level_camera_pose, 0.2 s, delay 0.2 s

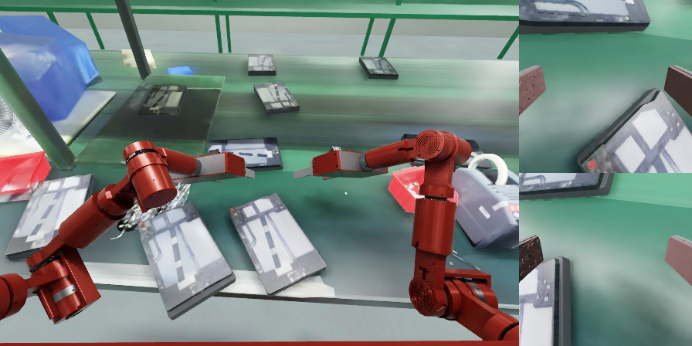R 148 486 478, -49 73 48, 87 37 32, 94. L -65 482 469, 42 73 55, 91 -37 -20, 94. Base. Head 0 45. Camera 569, 0 71 71, 100 0 0
R537622370451573548587537532094 L484620367542573555591463480094 B500500500 E500500

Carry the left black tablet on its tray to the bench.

B518508502 E500499
